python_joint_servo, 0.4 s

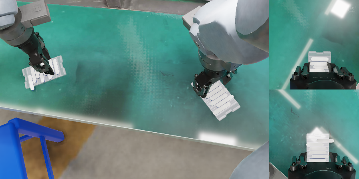R joints 56 74 -137 89 129 -30 -7, 473 -230 25, -1 0 -100, 58 -82 -1, 59. L joints 132 74 -50 -73 -87 27 32, 545 215 20, 1 0 -100, -93 -36 -1, 48. Camera 153 -201 861, 35 19 -92, 7 -98 -17
right.servo_j([0.973, 1.295, -2.397, 1.557, 2.248, -0.523, -0.127])
right.gripper.move(0.059)
left.servo_j([2.295, 1.290, -0.876, -1.282, -1.521, 0.470, 0.564])
left.gripper.move(0.048)

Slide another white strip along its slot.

right.servo_j([0.949, 1.327, -2.398, 1.462, 2.240, -0.553, -0.187])
right.gripper.move(0.061)
left.servo_j([2.294, 1.310, -0.849, -1.279, -1.548, 0.448, 0.566])
left.gripper.move(0.044)
